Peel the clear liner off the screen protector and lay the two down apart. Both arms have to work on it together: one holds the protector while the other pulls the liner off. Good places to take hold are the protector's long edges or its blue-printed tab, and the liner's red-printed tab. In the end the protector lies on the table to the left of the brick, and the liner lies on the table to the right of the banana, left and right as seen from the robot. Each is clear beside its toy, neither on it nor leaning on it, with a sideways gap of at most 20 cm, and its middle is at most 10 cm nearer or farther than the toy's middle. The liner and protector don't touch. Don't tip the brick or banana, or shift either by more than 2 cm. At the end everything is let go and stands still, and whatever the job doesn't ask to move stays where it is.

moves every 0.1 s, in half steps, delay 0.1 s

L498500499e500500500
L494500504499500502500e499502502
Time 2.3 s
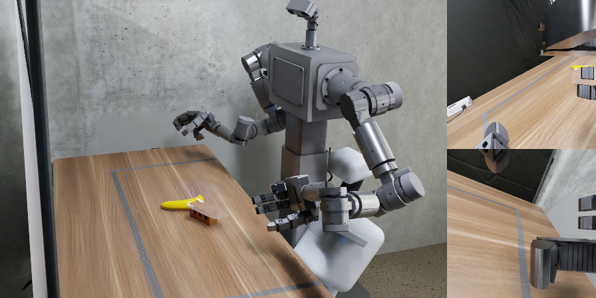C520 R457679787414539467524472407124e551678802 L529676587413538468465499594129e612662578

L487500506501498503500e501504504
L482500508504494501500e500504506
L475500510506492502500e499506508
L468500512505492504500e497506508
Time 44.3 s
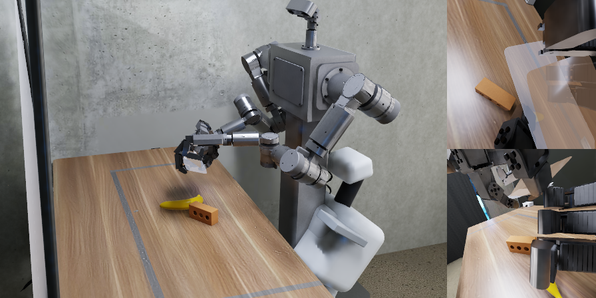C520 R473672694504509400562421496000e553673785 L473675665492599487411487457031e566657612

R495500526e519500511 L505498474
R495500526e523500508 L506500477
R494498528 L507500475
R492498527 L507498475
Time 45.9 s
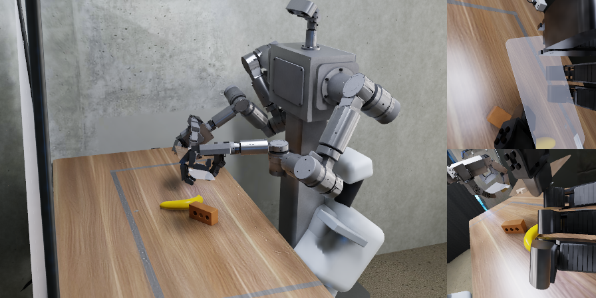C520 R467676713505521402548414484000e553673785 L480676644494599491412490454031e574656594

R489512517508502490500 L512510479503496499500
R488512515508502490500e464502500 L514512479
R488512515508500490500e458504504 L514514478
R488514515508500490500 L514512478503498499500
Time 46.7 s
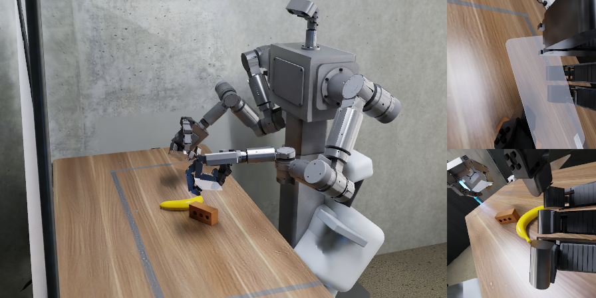C520 R462682720507531405535410473000e543672782 L486681635496600494414493450031e580655587

R486516514510502491500 L514516479501498498500
R489514513508502490500 L513514481
R489514513506500489500 L515516482503498499500
R489516513506500489500e470496502 L515516482
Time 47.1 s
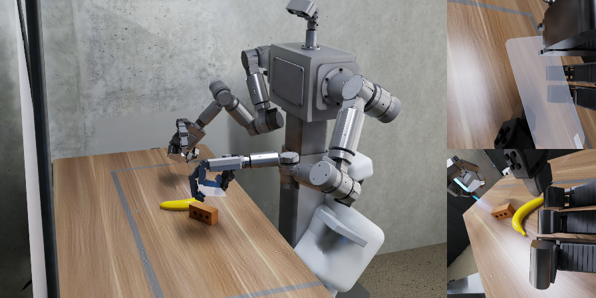C520 R459685723509537407528410467000e536671781 L488684631497600495414495449031e584655584

R489516513508502490500e467496503 L514516484503498499500
R489516513510500491500 L514518484
R491516512508500490500 L512518483503498499500
R491516512506502489500 L512518483
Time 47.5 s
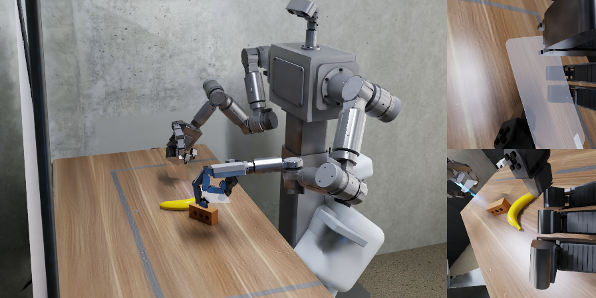C520 R457689727512542410520410461000e529670780 L492688628497600498415496447031e588655581

R491518512508502490500 L514518484501498498500
R491518514508500490500e471494504 L514520484501496498500
R491518514508500490500e468494506 L512520485503496499500
R491516514508500490500 L512520485
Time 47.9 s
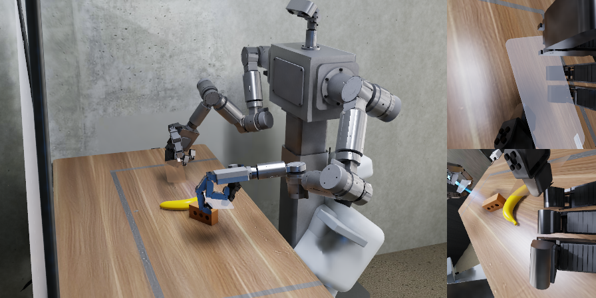C520 R455693729515546413512411455000e525668780 L494692625498600499416498446031e591654579

R493518512508502490500 L512520485503498499500
R493518512508502490500 L511520487
R495518515508500490500 L513522488501498498500
R495518515508500490500 L511524487501498498500
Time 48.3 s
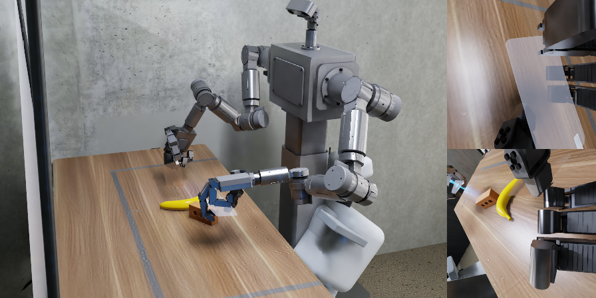C520 R454696732517550415506413451000e521667779 L497696622499600500417499444031e594654578

R495516513507500492500 L510520489
R495516513514500497500 L510522489503498499500
R497518514518500502500 L510524489
R496520516519498505500e487500508 L510526489
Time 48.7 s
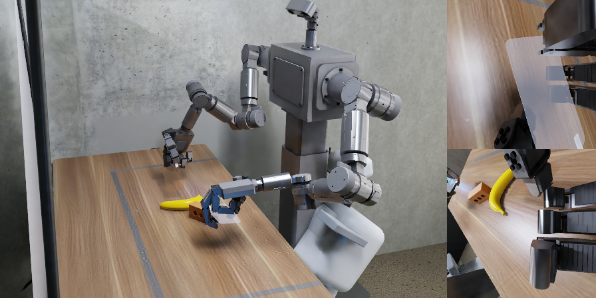C520 R453700735519556419502418443000e518665779 L499701620500600502418501443031e596654577

R499518515518498502500e489500507 L507520492501500498500
R498518516520498503500 L506522494
R496518518522498504500 L507524492
R497518520522498504500 L507526492
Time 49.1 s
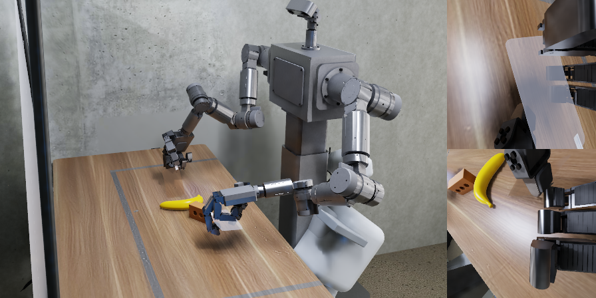C520 R452704738519568429505427432000e516665779 L500705618500600503418502443031e598654576

R498512512514498503500 L504516495
R498512512514498503500 L503514497
R497514514518498502500 L503516497
R497514514518498502500 L503516499
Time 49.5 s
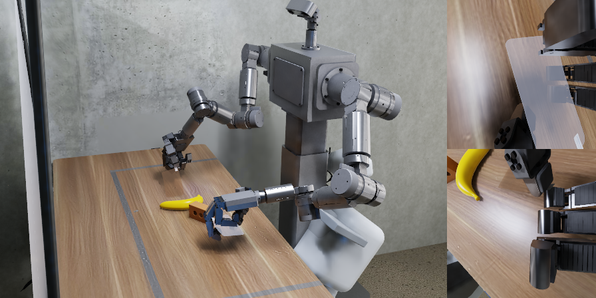C520 R452707742518578440508438422000e515664779 L501710616500600503418502443031e599655577

R497514514518498504500 L503514499
R499508508510500502500 L503508499
R500508506508500501500 L501508498
R499510508512498502500 L500508500
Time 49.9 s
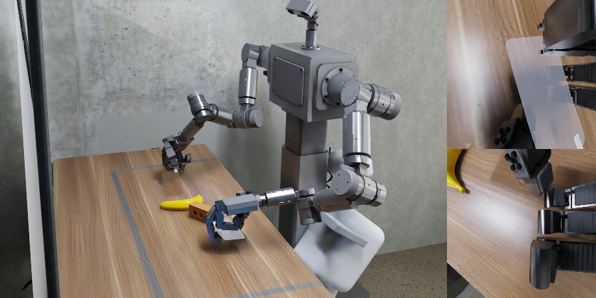C520 R451709744517583447509445417000e514663778 L502712616500600502418502443031e599655577

R500510511514498503500 L500508500
R500508511512498502500e509498488 L500508500
R499506508510498502500e509498488 L502508501
R498506506508500501500 L502506501
